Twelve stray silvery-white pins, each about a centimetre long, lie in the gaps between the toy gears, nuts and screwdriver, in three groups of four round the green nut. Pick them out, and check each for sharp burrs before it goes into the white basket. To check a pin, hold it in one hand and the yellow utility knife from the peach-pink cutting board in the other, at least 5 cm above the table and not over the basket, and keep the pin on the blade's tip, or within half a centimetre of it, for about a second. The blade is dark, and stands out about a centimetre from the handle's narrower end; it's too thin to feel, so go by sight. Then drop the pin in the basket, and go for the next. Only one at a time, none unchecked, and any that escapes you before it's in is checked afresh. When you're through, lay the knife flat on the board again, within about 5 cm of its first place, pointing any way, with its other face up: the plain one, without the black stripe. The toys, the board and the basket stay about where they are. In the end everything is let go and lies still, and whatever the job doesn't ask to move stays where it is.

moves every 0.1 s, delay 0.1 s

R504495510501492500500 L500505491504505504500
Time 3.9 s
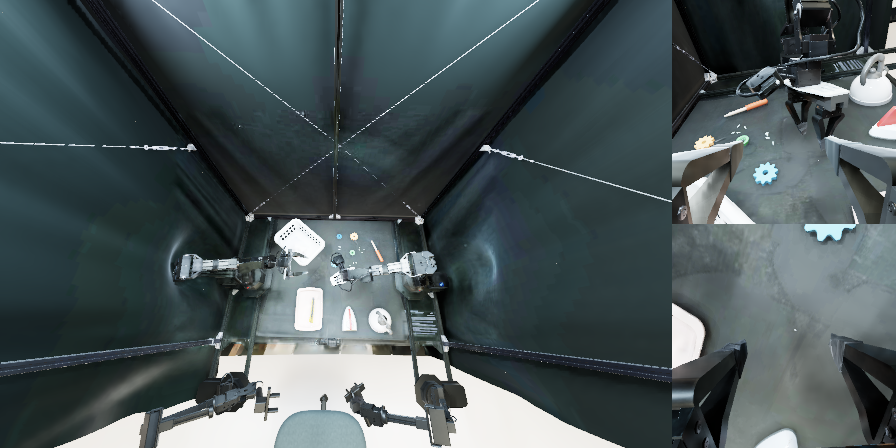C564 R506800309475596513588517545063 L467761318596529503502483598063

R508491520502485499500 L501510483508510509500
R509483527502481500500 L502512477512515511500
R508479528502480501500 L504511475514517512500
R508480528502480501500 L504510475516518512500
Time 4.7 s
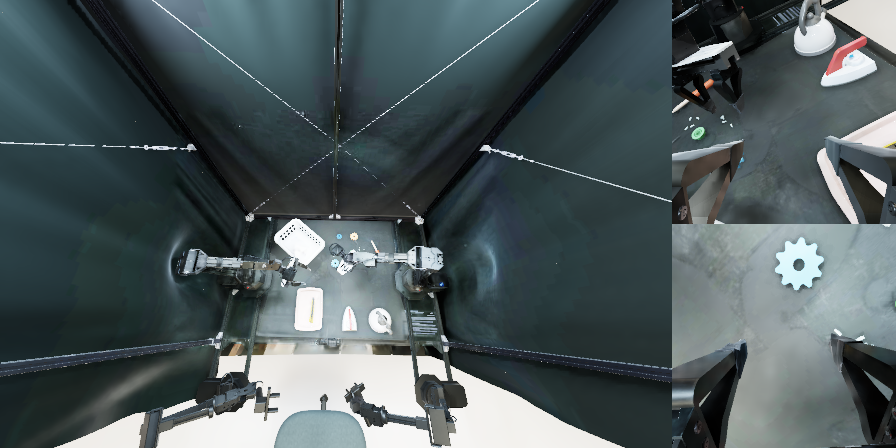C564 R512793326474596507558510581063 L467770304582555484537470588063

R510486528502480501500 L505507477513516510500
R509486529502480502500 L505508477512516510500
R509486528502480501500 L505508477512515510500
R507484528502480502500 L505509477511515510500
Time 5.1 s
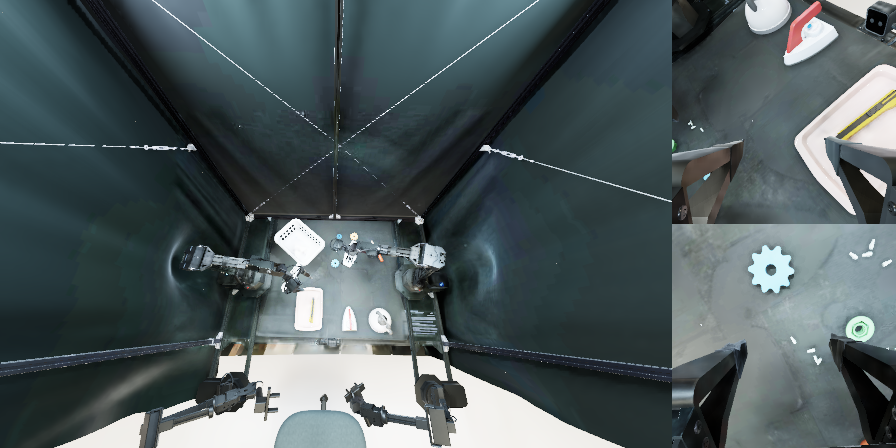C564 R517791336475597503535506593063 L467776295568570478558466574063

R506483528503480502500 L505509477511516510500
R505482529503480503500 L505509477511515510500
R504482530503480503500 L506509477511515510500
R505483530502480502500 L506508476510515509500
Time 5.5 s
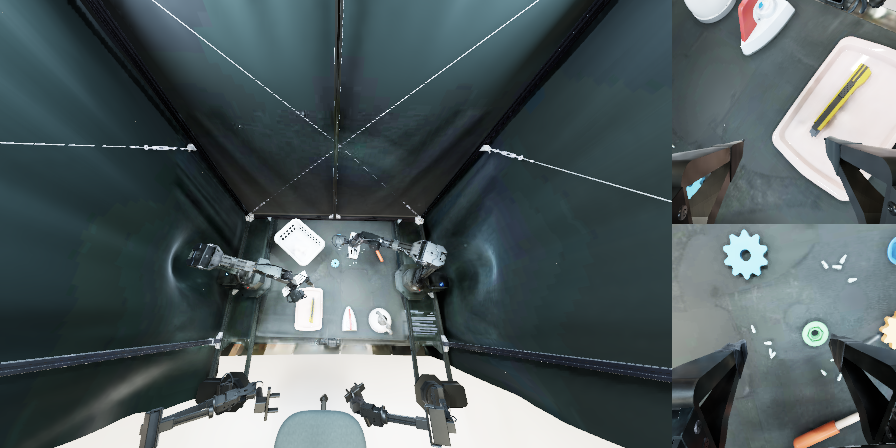C564 R522788346475597499509503600063 L467781288552582477576467556063

R505485530502479501500 L506508476510515509500
R506487530502479501500 L505508476510515509500
R506487530502480501500 L505509476510515510500
R502490519501488501500 L505508476510515510500
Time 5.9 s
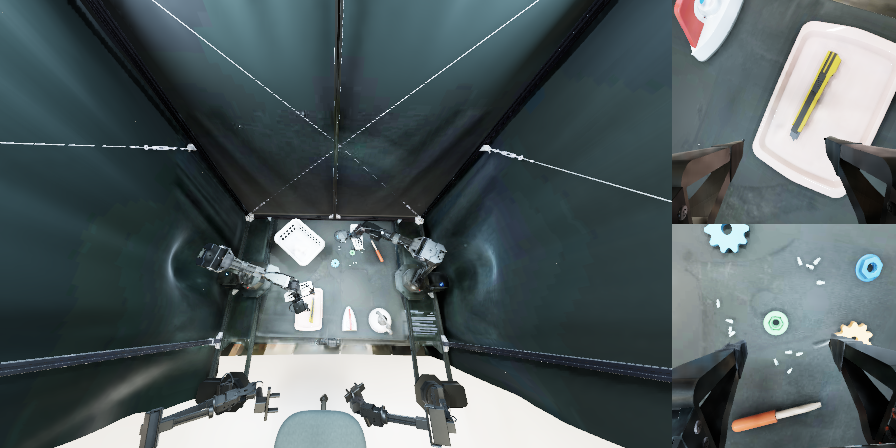C564 R526785357477597496482500598063 L467787280535592480589474537063

R497493508500495502500 L505508476510515509500
R495495501500498502500 L506508476510515509500
R494495499 L506508477510516509500
R494495499 L505512482509515509500
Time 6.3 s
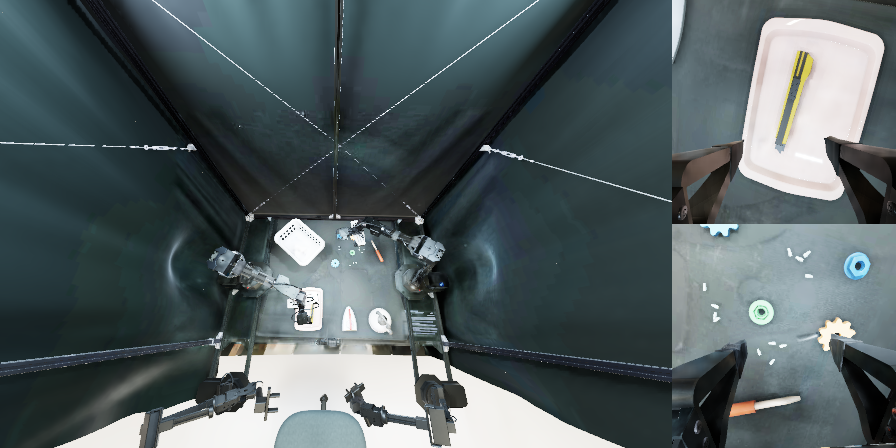C564 R527784361478597494476500597063 L467792273517598488597485517063

R494494499 L504514487509514509500
R493495499 L504507492506510505500
R496496500 L505505494503507502500
R497498499 L505505495501505500500
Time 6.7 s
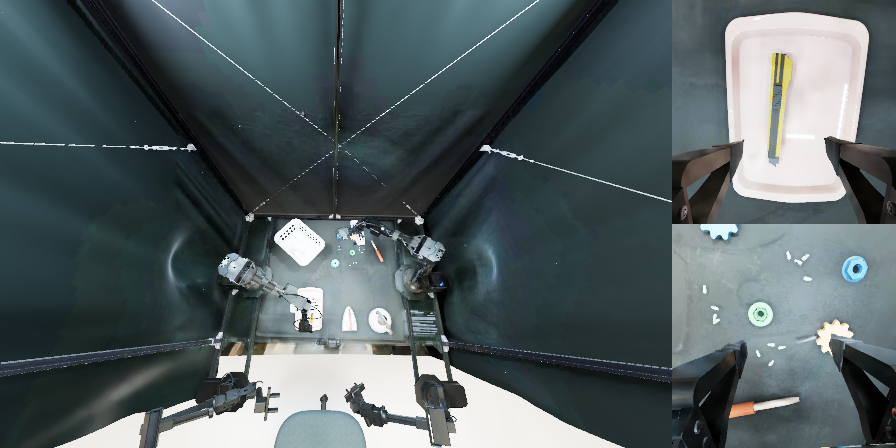C564 R526783361477597494475500597063 L467798270503600497600497502063

R497498499 L504506496501504500500
R498499500 L504504496500503499500
R497499498 L505502496500503499500
R498499499 L505502496500503499500
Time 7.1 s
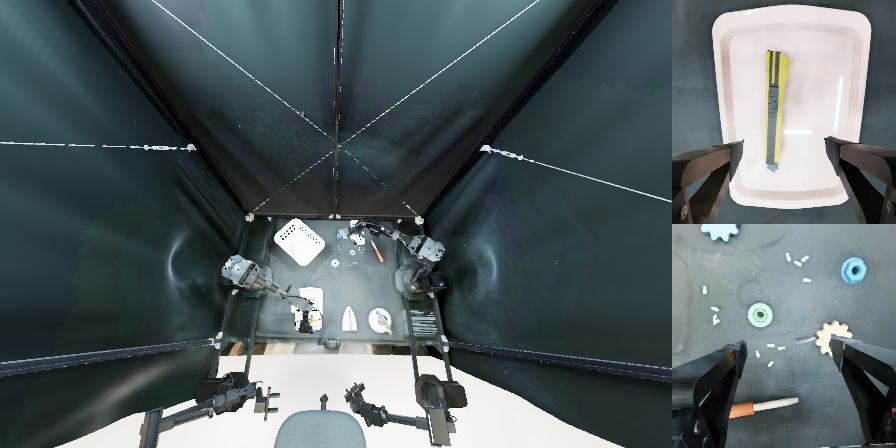C564 R526783361476597494475499597063 L467802270500600499600500499063

R498499499 L505502495500503499500
R498500498 L505502496500503498500
R498499499 L505499495499503498500
R498499499 L505496496499502498500
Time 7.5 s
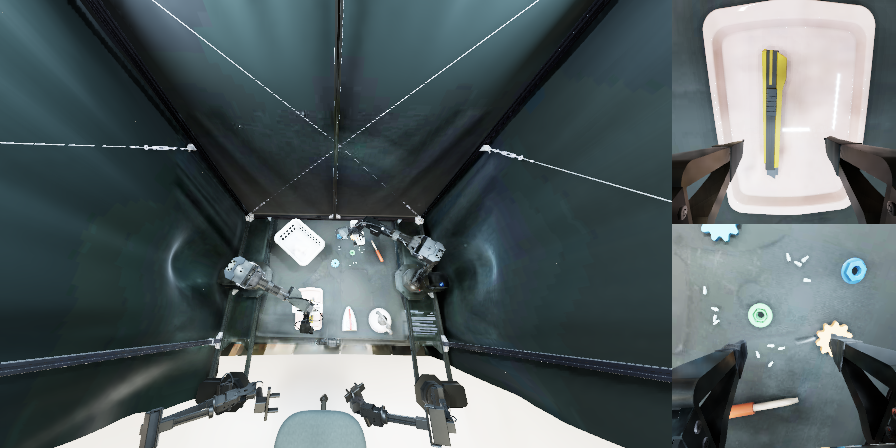C564 R526783361476597494475500597063 L467805270498600501600502497063

L505494496499501497500
R498499499 L506493495498501497500
L504493495498501497500
R498499499 L504493496498501497500
R498500499 L505493496499501497500
R499500499 L504493496499501497500
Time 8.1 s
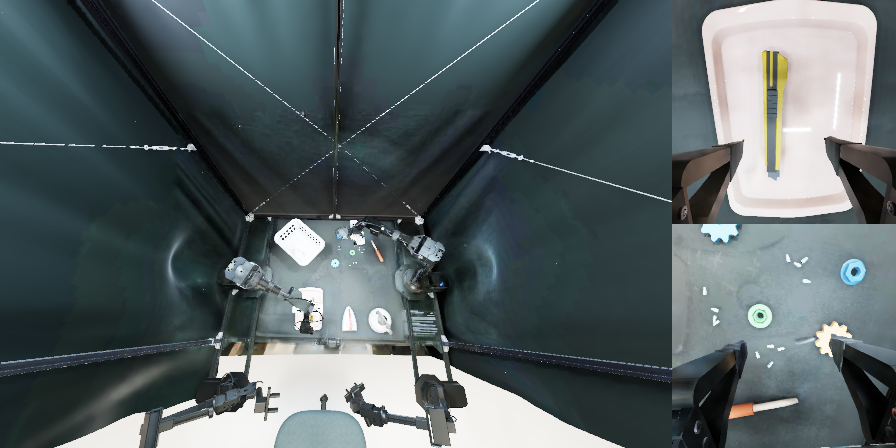C564 R526783361476597494475499597063 L467805270499600501600501496063

L504493496499501497500
L504493496498501498500
L504494496
L504493496
L505493497499501497500
L505493497499501497500
L504494496
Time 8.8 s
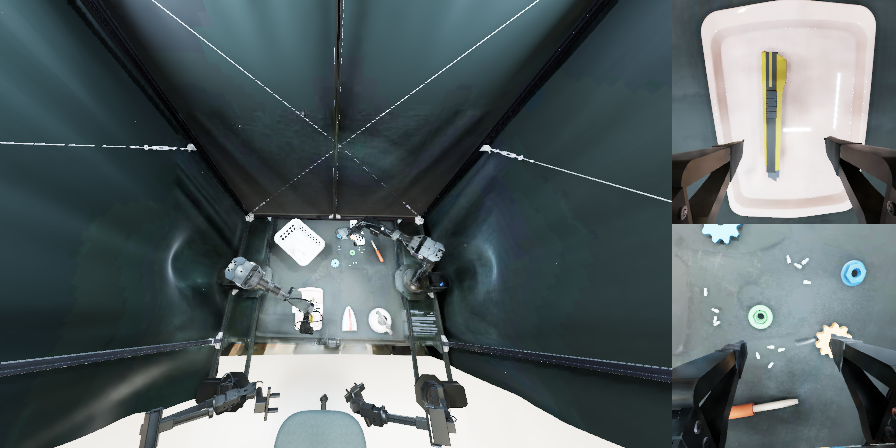C564 R526783360476597494475499597063 L467806270498600501600502496063

L504493497498500497500
L504493496498501497500
R503510488500500501460 L504493496
R505518476500500502460 L504493497
R507521470500500503467 L503493497
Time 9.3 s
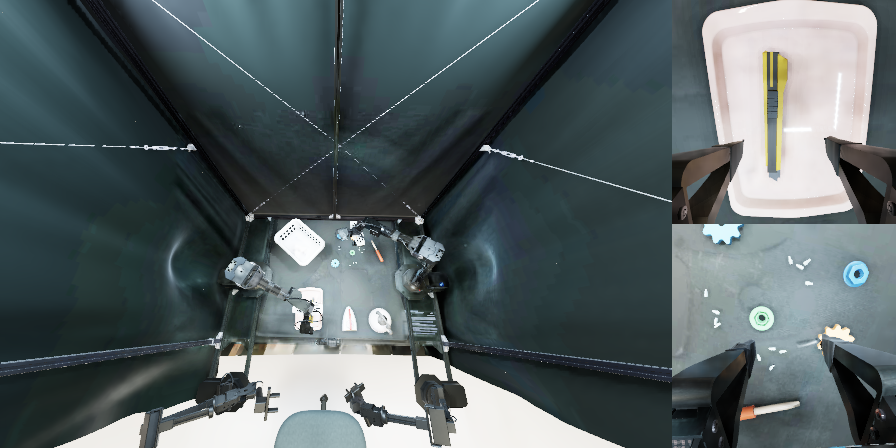C564 R526785359476597494475499597040 L467806270499600501600501496063

R507521468500500503486 L504493496
R509523468499501503495 L504493497
R509523468 L504493497
R509525469499501503500 L504493497
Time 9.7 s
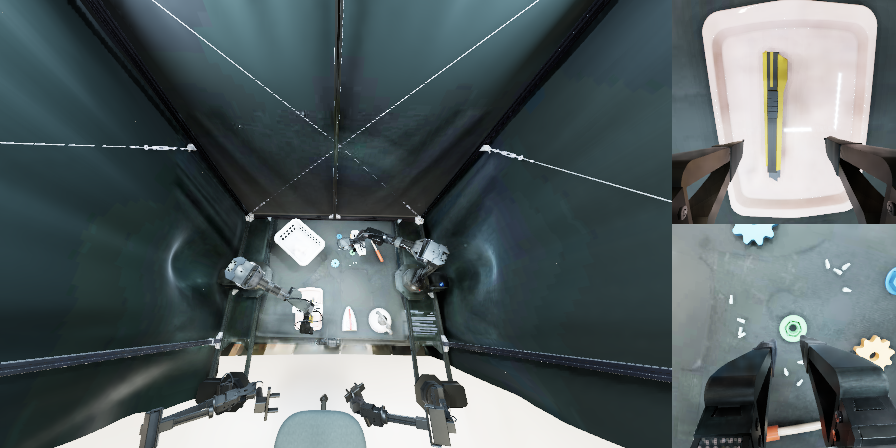C564 R527793348472596494474499596017 L467806270499600501600501496063

R507526472499501503500 L504493497
R507524475499501503500 L504493497
R506516484 L503494497
R504515488500500502500 L503495498
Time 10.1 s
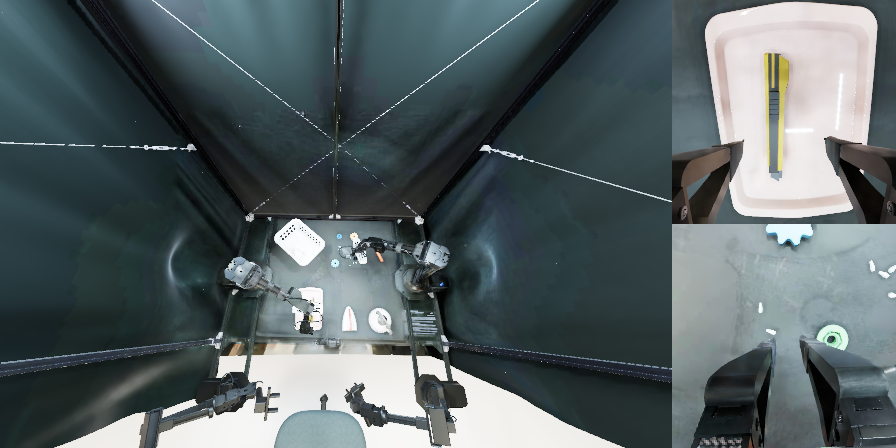C564 R528801339469595493475499597017 L468805269500600500600500495063

R502516491499500502500 L503496498
R501517491499500502500 L501495498
R503517491 L502495498
R503515492499500500500 L501496498
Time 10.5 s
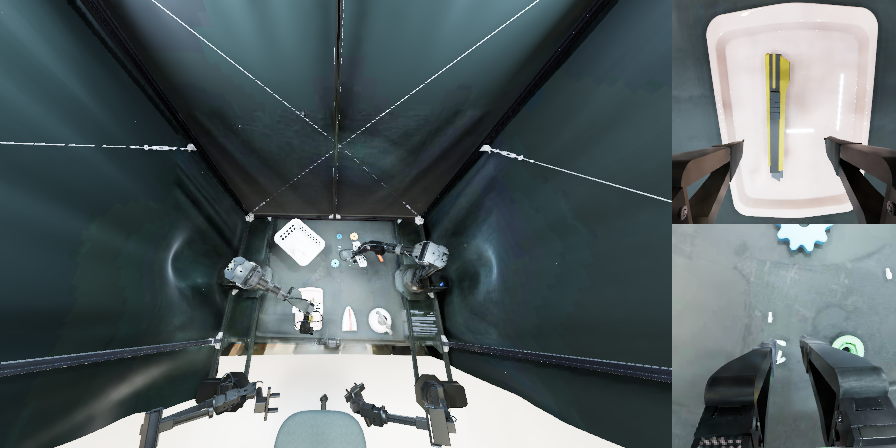C564 R527805336465593493475498597017 L468805269500600500600500495063

R504514493 L502496498
R505513494499500500500 L502496498
R505513494 L502496498
R505513493499500500500 L501497499
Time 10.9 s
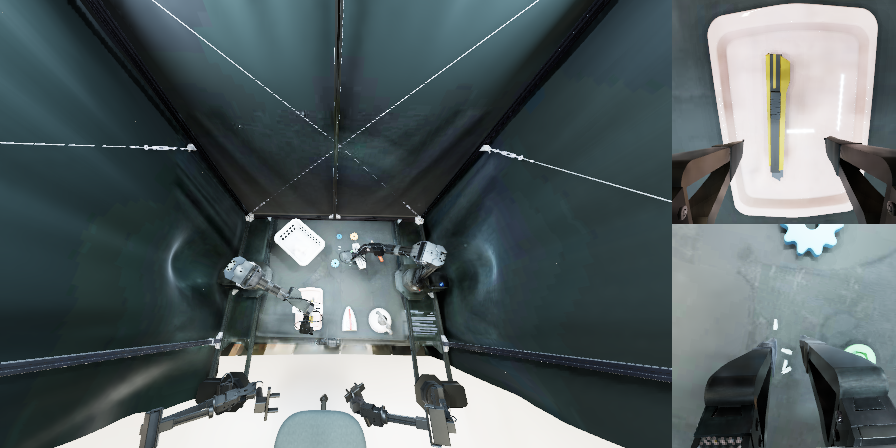C564 R526808335463592492475498597017 L468805269500600500600500495063

R505511494 L501498498
R505508496 L501498499
R506506497 L501498499
R506506498
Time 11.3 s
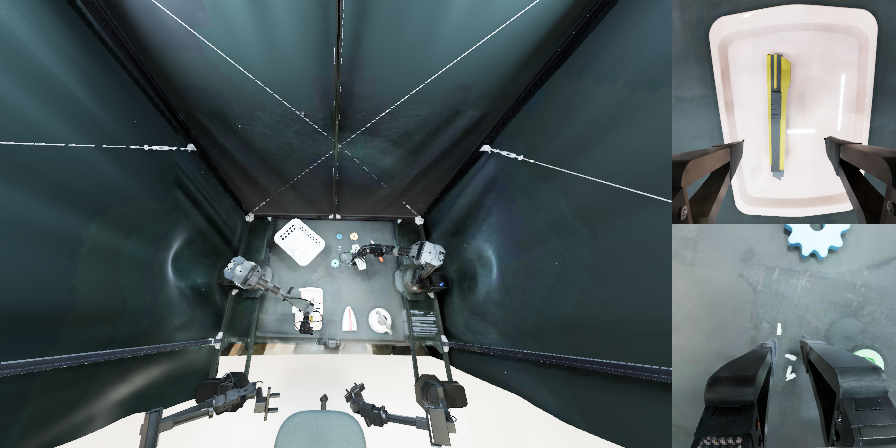C564 R526810334461592492475498597017 L468804269501600500600499495063

R507506497 L501498499
R507506497
R507505498
R507505497
R507505498
R506504498
R507505498
R506505498
R506505498
R507505497
R506509496 L499509499501499501490
R505512495499500499500 L500517497501499501490
R505515494498499500500 L499524495501499502495
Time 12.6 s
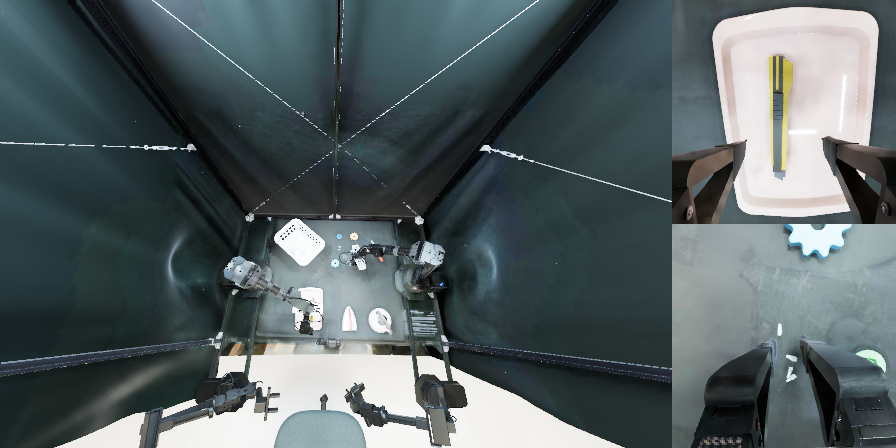C564 R526811334461592492475498597017 L469804269501600499600499495057

R505516494 L497528496
R506516495498501500500 L496529497
R505514496 L496526499
R506512496 L494524500502499503500
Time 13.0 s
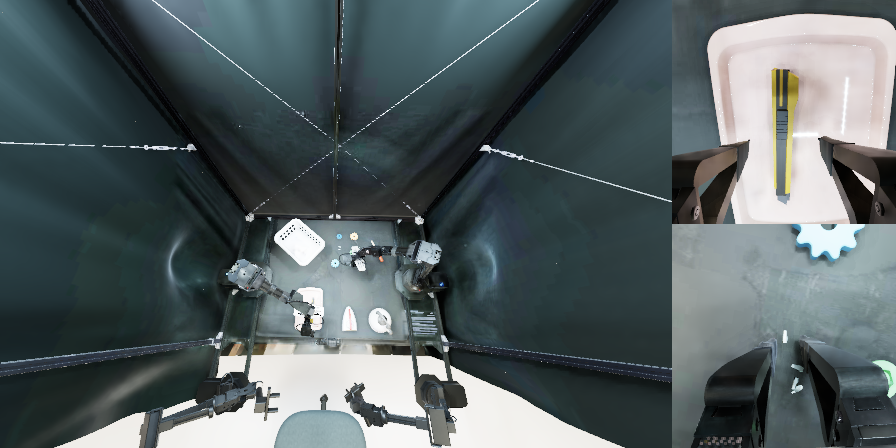C564 R525814332459591490474499597017 L469811266502600499600498495054

R507510496 L495518501501499502500
R507509495 L494516501501499502500
R506508496499499499500 L494516502501498503500
R507510495 L493517502502498503500
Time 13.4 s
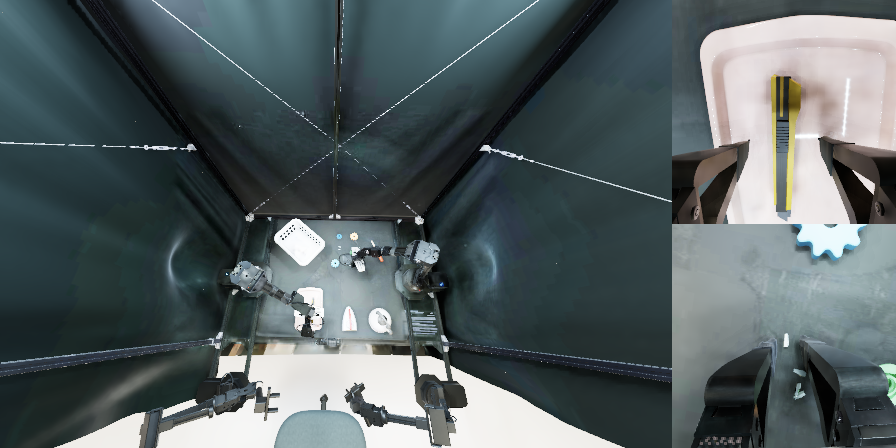C564 R524816332458590490475499597017 L469815265502600499600498495054

R507510496 L494517501502499503500
R508511496 L494516501
R509512495 L494517501
R510512495 L495515502
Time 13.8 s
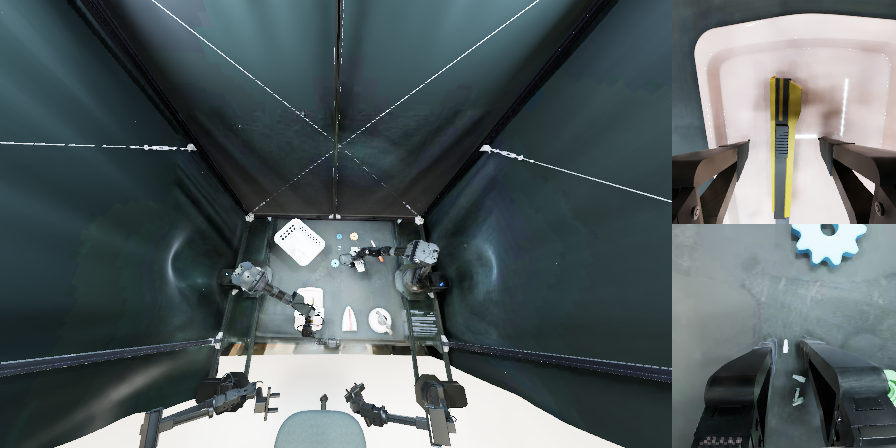C564 R523816332457590490475498597017 L469816265501600499600499496054

R510511495 L495515501
R511511495499499497500 L495515501
R511511495499499497500 L495515501
R511511495499499497500 L495515502
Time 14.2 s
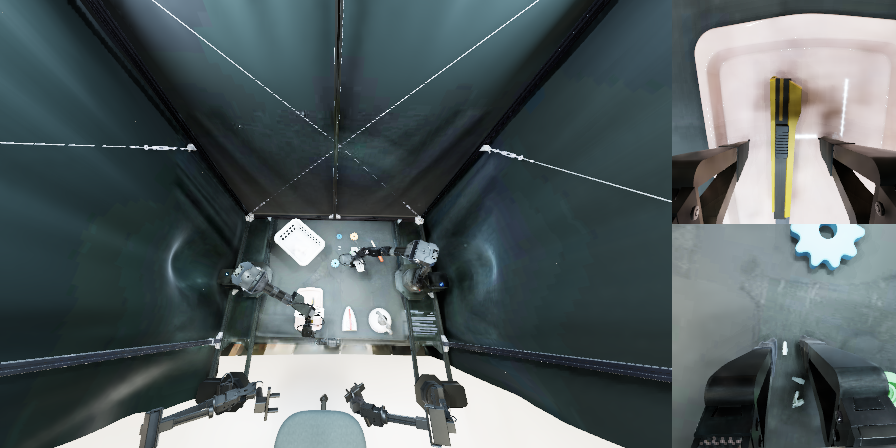C564 R523816332456589490475498597017 L469816265501600499600499496054

R512511495499499496500 L494515502
R512511495499499496500 L494515502
R512512496499500496500 L495515501
R512511496499500496500 L494515501
R512511495499499496500 L494515501
R513512495499500496500 L495515502
R512512496499500496500 L495515502
R512511496499500496500 L495515502
R513512495499499496500 L494515502
R512511496499499496500 L494515501
R513512495499499496500 L494515501
R513512495499499496500 L494515502
R513510496499499496500 L495511502
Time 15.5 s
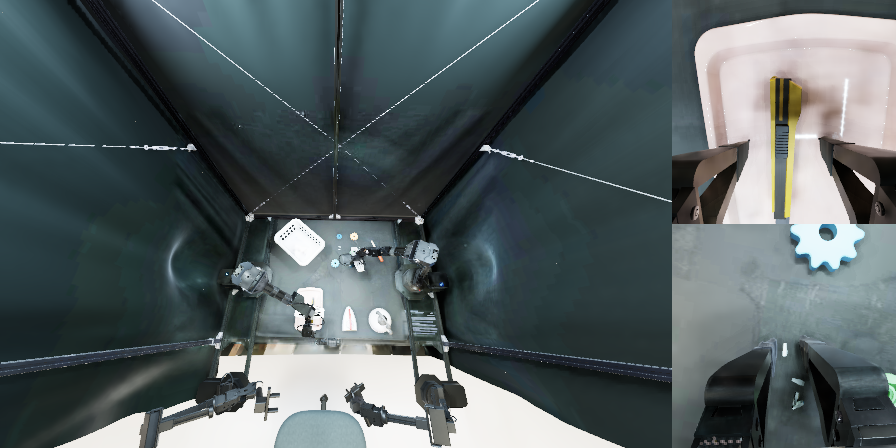C564 R523816332455589490475498597017 L469816265501600499600499496054

R513509495499500496500 L494507501
R512509495499500496484 L495507501501499502460
R513510495499499496484 L495509502502499502460
R512509498499500496495 L495509503502499502460
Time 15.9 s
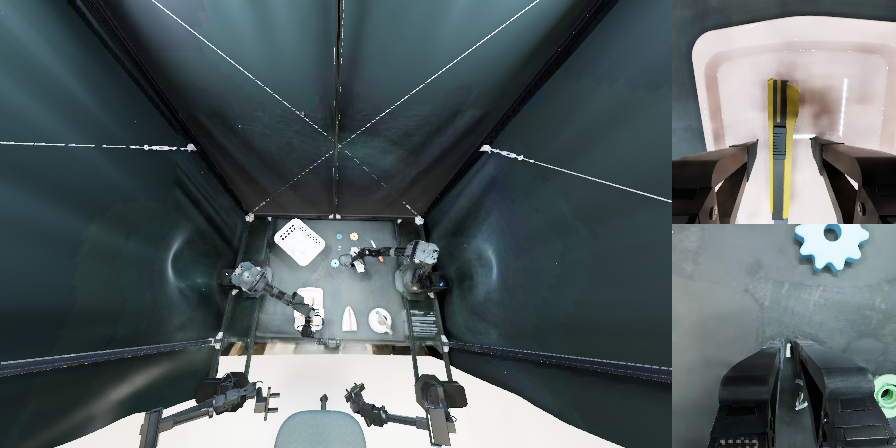C564 R523816331456589490474498597004 L469816265501600499600499496031

R513509499499500496500 L496509504501499502479
R512509499499500496500 L496509504501499502481
R512509499499500496500 L496509504501499502481
R512509499499500496500 L496509504501499502481
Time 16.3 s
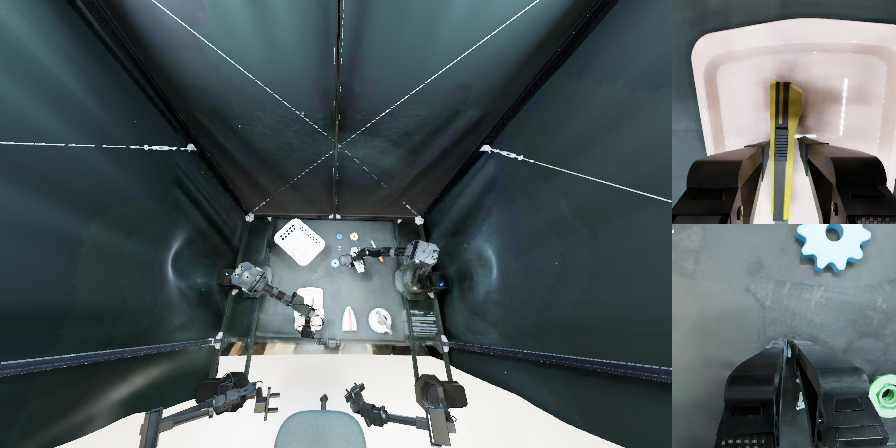C564 R523816331456589490474498597002 L469816265501600500600499496020

R509487499499500497500 L497490507503501501490
R507465500499501497500 L498471511504502501490
R496446503500502499500 L503462519507507498490
R486439507501503500500 L508463526509511496490
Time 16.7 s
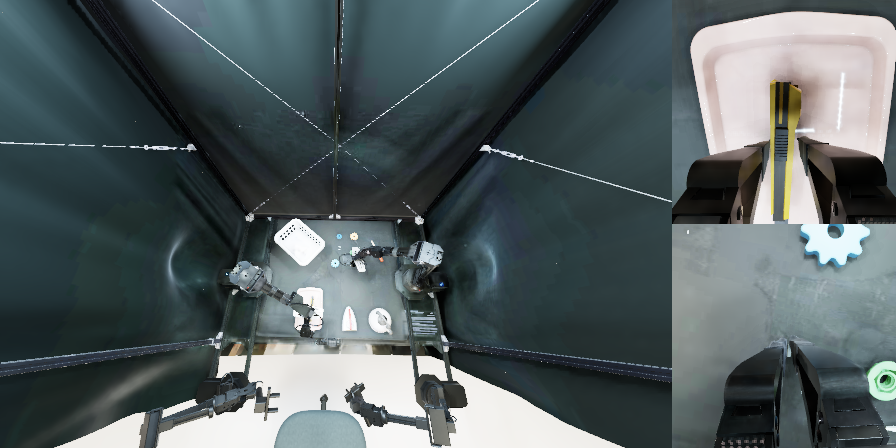C564 R524809330459590489476501597002 L468811267500600503600500493020

R484447507 L509472530510511496490
R484454506502502501500 L510478530509510496490
R484459505 L509481529508510496490
R479462506501502501500 L509482530509511495490
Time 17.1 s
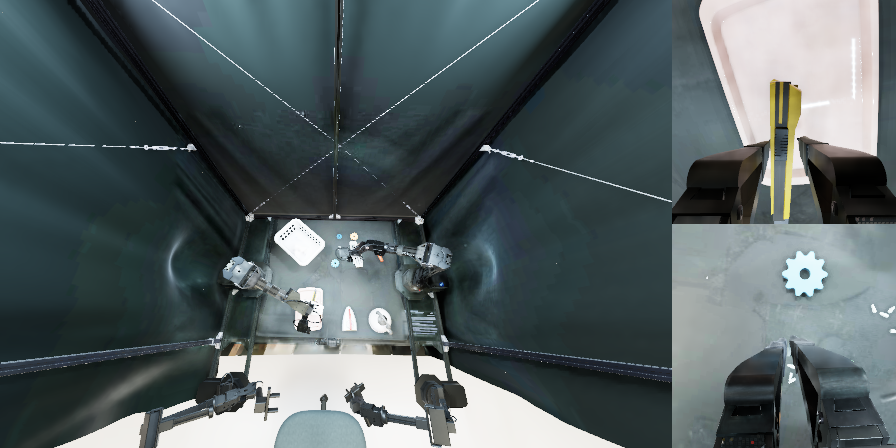C564 R518792333458590491480500598002 L471800275506599513597497478020

R474465505501503501500 L508483532510511495490
R476472505 L505486529509509497490
R474484501 L507487534511511496490
R471492498 L508487539513513496490
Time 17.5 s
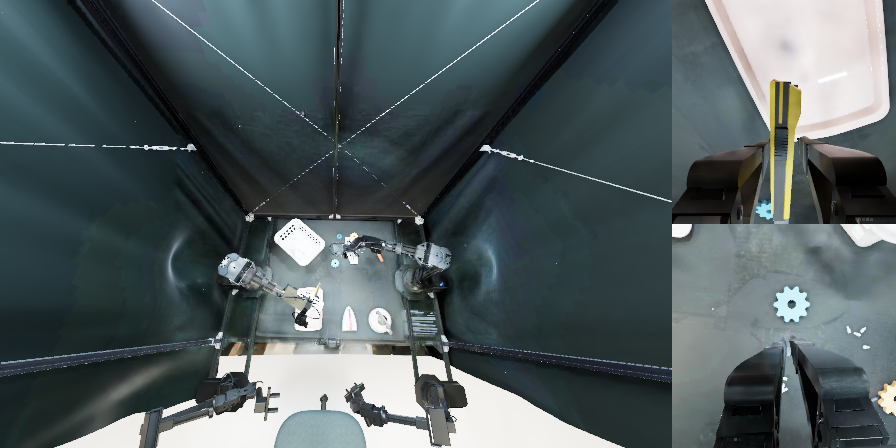C564 R510780334456590493482499598002 L474793284515597521593493463020

R470499494 L510493544513515495490
R470501492 L511499547513515495490
R480501496 L507502533509509496490
R491500498 L505505530509508497490
